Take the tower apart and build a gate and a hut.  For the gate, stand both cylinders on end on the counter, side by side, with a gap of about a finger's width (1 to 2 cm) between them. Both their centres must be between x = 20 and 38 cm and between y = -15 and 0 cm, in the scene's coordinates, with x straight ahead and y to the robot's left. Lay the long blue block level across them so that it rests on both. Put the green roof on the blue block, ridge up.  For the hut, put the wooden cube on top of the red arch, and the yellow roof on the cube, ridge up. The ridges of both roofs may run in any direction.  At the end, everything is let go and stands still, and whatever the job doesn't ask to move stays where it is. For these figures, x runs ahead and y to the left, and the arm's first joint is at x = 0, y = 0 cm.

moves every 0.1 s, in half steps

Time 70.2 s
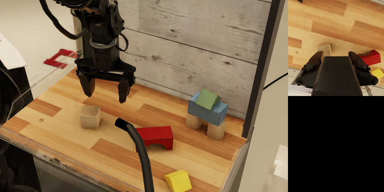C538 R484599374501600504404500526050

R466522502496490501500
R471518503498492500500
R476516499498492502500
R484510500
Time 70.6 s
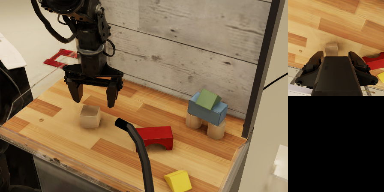C538 R480602374500600503402500522050

R490510501498494500500
R488512501498492500500
R486514500498490502500
R488514501498490502500
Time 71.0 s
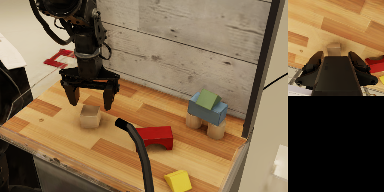C538 R478604375500600502402500518050

R488516501498490500500
R490510499498494500500
R492504499
R496502500
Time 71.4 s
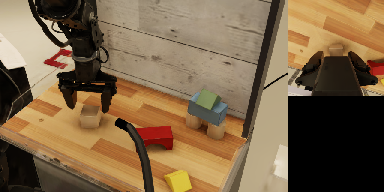C538 R477605375500600501401500516050

hold
hold
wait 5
R498510500500498502500
R500520500500496502500
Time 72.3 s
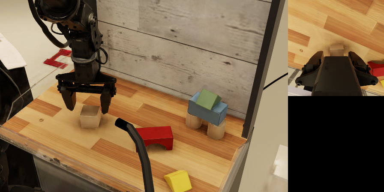C538 R477607375500600501401500513050

R498522500
R500512500
R500510500
R500512502
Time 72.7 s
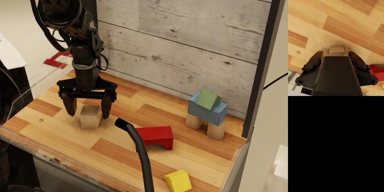C538 R477609375500600501401500512050

R500516500
R498516500
R498514500
R500506500500502500460
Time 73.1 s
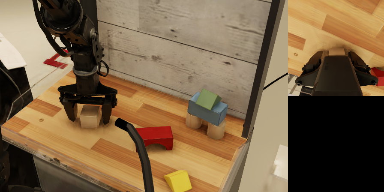C538 R477612375500600501401500512043

R500502502500502500460
R498500502502502500463
R500500502502502502471
R500500502502502502471
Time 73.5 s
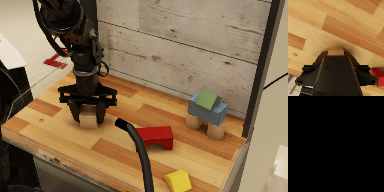C538 R477612375500600501401500512030

R500500502500502500471
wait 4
R504480502502498500490
R508460503
R524456489500496500490
R535460474498494500490
R554464468500496500490
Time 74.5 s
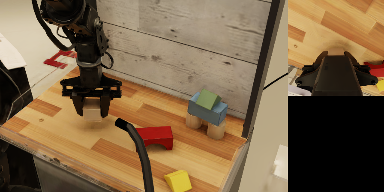C538 R480606373500600500400500506030

R565466466500496500490
R554470470500498498490
R556474471500498498490
R562476469500496500490
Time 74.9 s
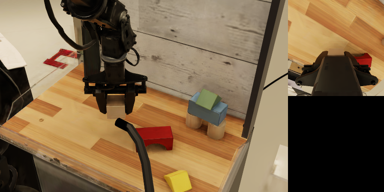C538 R489602369500600501400500501030

R564478470502500500490
R556486471500500500490
R546494471498498500490
R537498476498498500490
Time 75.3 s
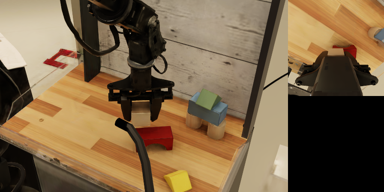C538 R500600362500600501400500497030

R522498485
R518504488500500502490
R514510488500496502490
R516512486
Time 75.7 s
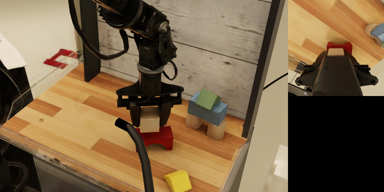C538 R503601360500600500400500494030

R511506491500498498490
R507508495
R504512499
R502514498
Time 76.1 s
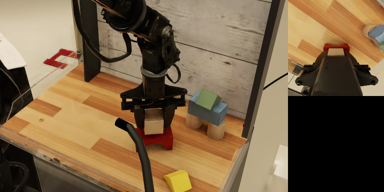C538 R504603361501600502400501494030

R500514496
R502508496
R502502496
R502498496
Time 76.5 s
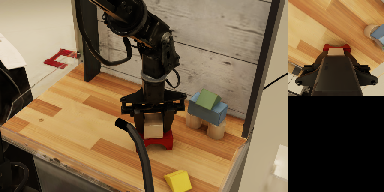C538 R504605361501600501400501494030

R502498496
R502498496
R502498498
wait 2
R500500498500500502514
R502500498500500500514
R500500498498502500512
hold
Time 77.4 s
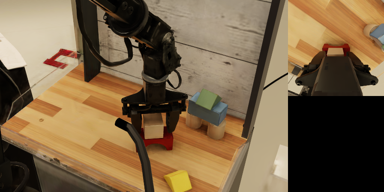C538 R505605360501600501400501493042

hold
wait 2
R502476502500498500509
R505450505502496498509
R506450497502490498505
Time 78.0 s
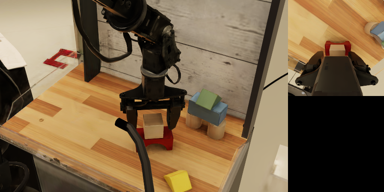C538 R504601360500600500400500492050

R509456491502484498500
R512478471496482501500
R517492458494480501500
R525514447494478501500
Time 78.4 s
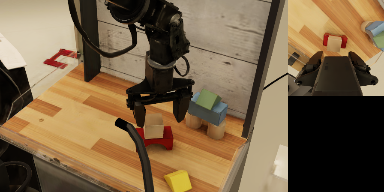C538 R507597355500600499403500476050

R529526445496480501500
R522526454496488501500
R520522466498492500500
R516524470498490500500
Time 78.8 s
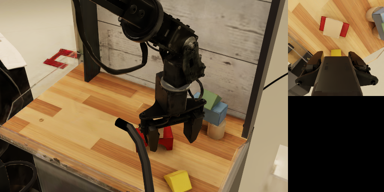C538 R511601348499600498406499466050

R514524471498492500500
R511520475498494500500
R508516481
R508514487
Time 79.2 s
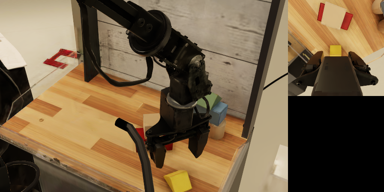C538 R512604344499600497407498463050

R507514489
R505516489
R505516491
R505516491
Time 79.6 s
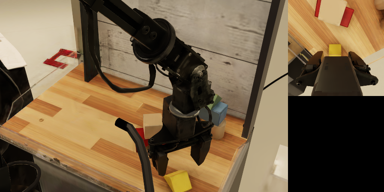C538 R513606342499600497407498463050

R505512493
R503506494
R502502496
R502502496
R502502496
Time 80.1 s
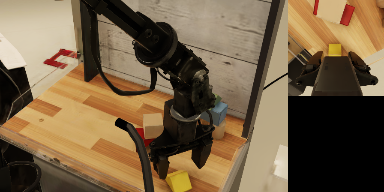C538 R513607342499600497407498463050

R502502496
hold
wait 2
R500510502500498500500
R500516504
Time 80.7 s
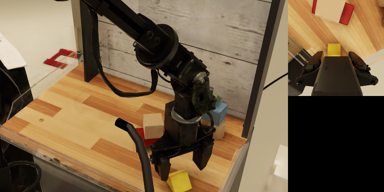C538 R514608342500600497407499462050

R496518501498498502500
R496512500
R496510501
R498512502
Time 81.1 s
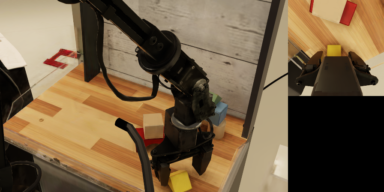C538 R514611341500600496408498462050

R498516502
R496516501
R496510500500500500460
R498502500500500500460
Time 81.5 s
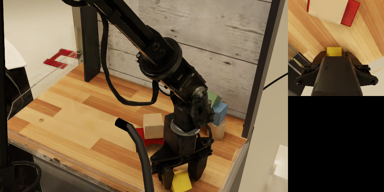C538 R514613341500600496408498462033

R498500502500500500463
R498500502500500500471
R498500502500500500471
R498500502500500500471
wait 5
R501472504500504500490
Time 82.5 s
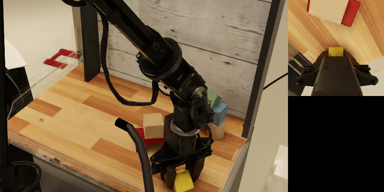C538 R514613341499600496408498462029

R503444508502508498490
R495426522504514499490
R488420535504516499490
R477428554502516498490
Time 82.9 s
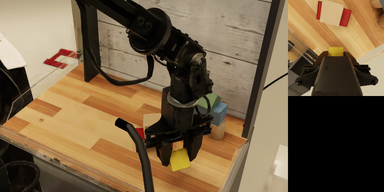C538 R512601344499600495404498471029

R467438569504518499490
R465462568502514502490
R469480557500512502490
R474492545500510504490
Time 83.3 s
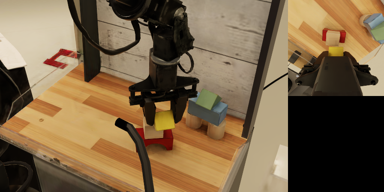C538 R507594355500600497402499482029

R483496526500506504490
R487504521500508502490
R489508521500514502490
R489510523502512502490
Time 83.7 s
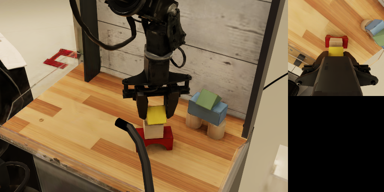C538 R505595358498600496401498489029

R494504515502506502490
R495506507
R497510506
R496514503
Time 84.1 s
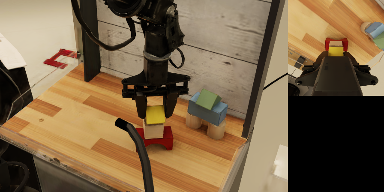C538 R505596360499600497400499490029

R496514503
R494514501498502502490
R494510501
R496504501
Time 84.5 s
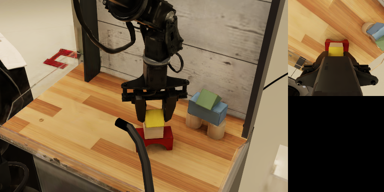C538 R504598360499600496400498491029

hold
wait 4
R500500502502500502515
R500500502502500502515
R500500502500500500513
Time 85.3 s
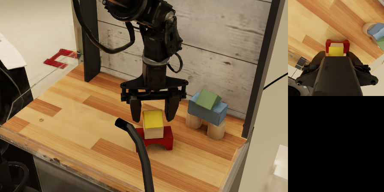C538 R504598360498600497400498492041

hold
hold
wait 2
R502482502500498498509
R504462502502500498509
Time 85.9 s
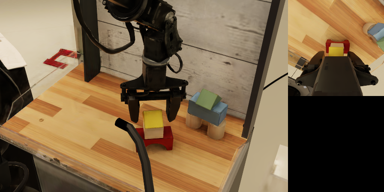C538 R504598360498600496400497492048

R500456502500500500505
R498454504
R489454511
R481450520
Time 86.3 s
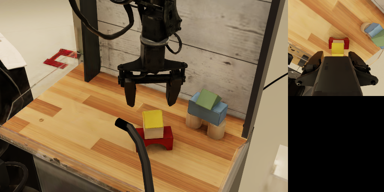C538 R503590361497600496400497492050

R481456524
R479466522
R486480512
R494490503
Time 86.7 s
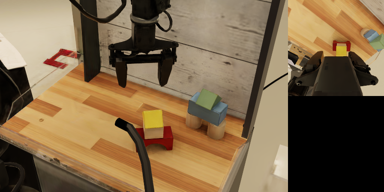C538 R500585365498600496400498491050

R498494498
R498494498
R498494498
R500494498
R500496498
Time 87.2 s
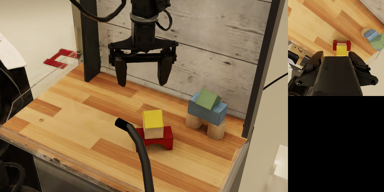C538 R500585365498600496400498491050

hold
hold
hold
hold
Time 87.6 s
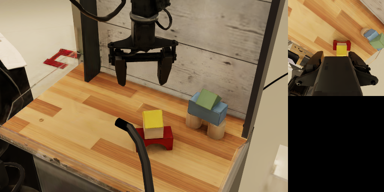C538 R500584365498600496400498491050

hold
hold
hold
hold
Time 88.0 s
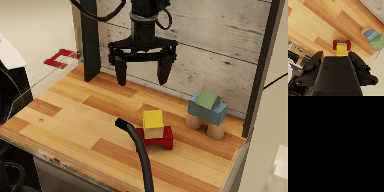C538 R500584365498600496400498491050

hold
hold
hold
hold
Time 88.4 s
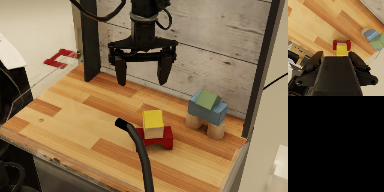C538 R500584365498600496400498491050

done
